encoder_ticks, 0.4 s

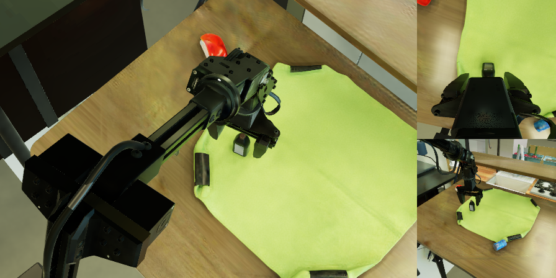R joints 14 24 5 0 60 -8, 352 83 50, -3 0 -100, 37 -93 -2, 50. Camera 93 -144 790, 28 31 -91, 74 -67 0
2207,2318,2109,2046,2734,1959,50

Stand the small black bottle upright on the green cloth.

2215,2227,2091,2045,2825,1965,51
